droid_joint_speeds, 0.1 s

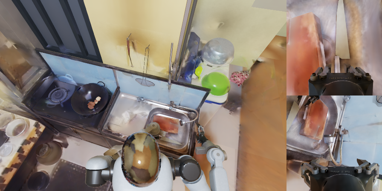R joints -130 62 78 136 -38 13 -33, 308 -406 315, 81 7 -58, 58 5 82, 102. L joints 47 -90 26 -78 62 33 71, 366 -159 29, 15 -25 -96, -90 37 -24, 35. Camera -122 -12 1498, 53 -1 -85, -4 -100 -2

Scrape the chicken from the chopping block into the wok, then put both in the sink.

[0.00, 0.00, 0.00, 0.00, 0.00, 0.00, 0.00, 0.00, -0.22, 0.14, 0.00, -0.52, 0.08, 0.20, 0.57, 0.65]
